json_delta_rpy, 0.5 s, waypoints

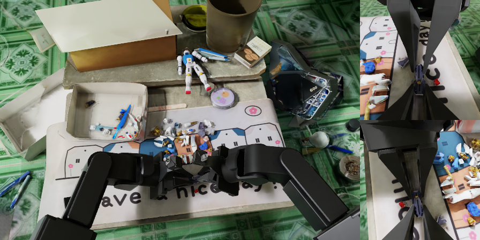R 491 2 34, 8 63 -77, 99 -12 1, 12. L 490 37 14, 4 -87 -50, -100 -4 0, 16. Camera 250 55 787, 47 0 -88, 0 -100 0

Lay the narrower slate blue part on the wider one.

{"right": {"position": {"x": -2.5, "y": 6.6, "z": -10.9}, "rotation": {"roll": 0.1, "pitch": 0.4, "yaw": 0.1}, "grip": 0.05}, "left": {"position": {"x": 0.4, "y": -0.4, "z": -0.4}, "rotation": {"roll": 0.2, "pitch": 0.2, "yaw": 0.1}, "grip": 0.12}}
